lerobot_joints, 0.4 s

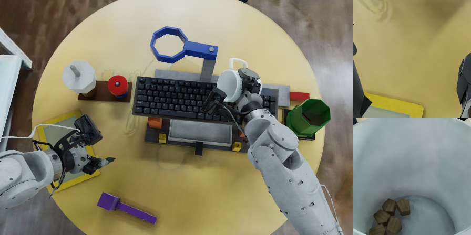R joints -55 -65 51 -90 -108 -21 30, 593 -92 174, 82 35 -45, 55 -30 78, 103. L joints 74 -5 -44 -122 29 -4 -16, 352 248 150, 50 -50 -71, -71 -71 0, 70. Camera 221 22 918, 31 5 -95, 16 -99 0
{"right_j1.pos": -54.9, "right_j2.pos": -65.0, "right_j3.pos": 50.5, "right_j4.pos": -90.4, "right_j5.pos": -108.1, "right_j6.pos": -21.2, "right_j7.pos": 30.5, "right_grip.pos": 85, "left_j1.pos": 73.6, "left_j2.pos": -5.1, "left_j3.pos": -44.1, "left_j4.pos": -122.1, "left_j5.pos": 28.5, "left_j6.pos": -4.3, "left_j7.pos": -15.7, "left_grip.pos": 58}

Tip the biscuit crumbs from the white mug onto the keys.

{"right_j1.pos": -54.4, "right_j2.pos": -65.2, "right_j3.pos": 50.5, "right_j4.pos": -90.4, "right_j5.pos": -108.4, "right_j6.pos": -21.0, "right_j7.pos": 30.0, "right_grip.pos": 52, "left_j1.pos": 73.6, "left_j2.pos": -5.1, "left_j3.pos": -44.1, "left_j4.pos": -122.1, "left_j5.pos": 28.5, "left_j6.pos": -4.3, "left_j7.pos": -15.7, "left_grip.pos": 59}
